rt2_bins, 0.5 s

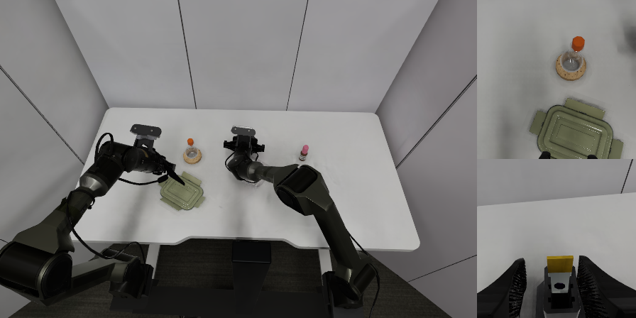R 497 -9 79, 90 -6 -43, -8 -100 -1, 38. L 282 243 209, 48 -10 -87, -21 -98 -1, 23. Camera -162 -14 910, 56 3 -83, 5 -100 0

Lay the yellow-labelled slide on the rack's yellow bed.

0 134 127 125 128 128 128 157 128 128 128 128 128 128 197
